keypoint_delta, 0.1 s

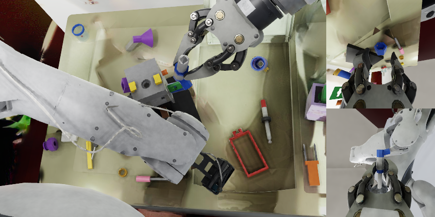R -75 450 224, -82 43 -38, 55 38 -75, 19. L -161 792 171, -21 97 15, -59 0 -81, 54. Camera 847, -21 92 34, 97 23 0

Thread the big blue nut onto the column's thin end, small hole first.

R534486485519533502497517530 L500500500497500496503500504
